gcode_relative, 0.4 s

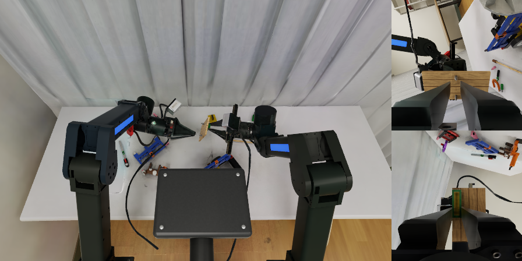R 437 -31 197, 22 96 -17, -95 17 -28, 14. L 397 30 214, -11 -97 -20, 31 15 -94, 14. Camera 21 13 852, 52 1 -85, 2 -100 0

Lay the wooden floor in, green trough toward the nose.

T1 G91 G1 X-10.8 Y-29.7 Z13.5 A-0.1 B7.8 C-2.4 S0.0
T2 G91 G1 X0.5 Y27.4 Z3.3 A3.9 B-4.1 C0.0 S13.7
